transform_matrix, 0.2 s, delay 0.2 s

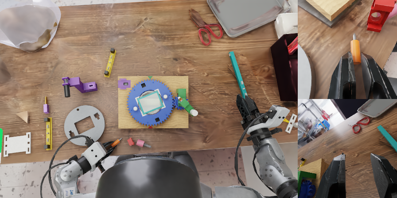R 245 -282 129, 96 15 -22, 1 -84 -54, 30. L 132 131 11, 48 -68 -55, -82 -58 0, 11. Camera 106 9 737, 24 -1 -97, -5 -100 0
right matrix: 0.268 0.013 0.963 0.245 -0.513 -0.844 0.154 -0.282 0.815 -0.536 -0.220 0.129; gripper: 0.030
left matrix: 0.318 -0.817 0.482 0.132 -0.449 -0.577 -0.682 0.131 0.835 0.001 -0.550 0.011; gripper: 0.011

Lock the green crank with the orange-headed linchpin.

right matrix: 0.268 0.013 0.963 0.245 -0.513 -0.845 0.154 -0.282 0.816 -0.535 -0.219 0.129; gripper: 0.031
left matrix: 0.143 -0.863 0.485 0.136 -0.492 -0.487 -0.722 0.120 0.859 -0.136 -0.494 0.051; gripper: 0.000
